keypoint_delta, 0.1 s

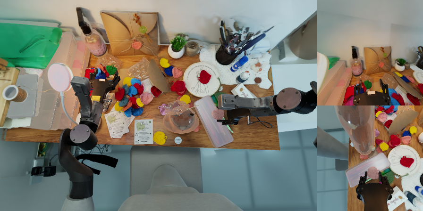R 234 686 121, -48 88 3, 6 1 100, 45. L -201 635 267, 12 29 95, 99 0 -12, 71. Camera 756, -1 98 22, 100 1 0

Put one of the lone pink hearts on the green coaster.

R514506534506502507505502495
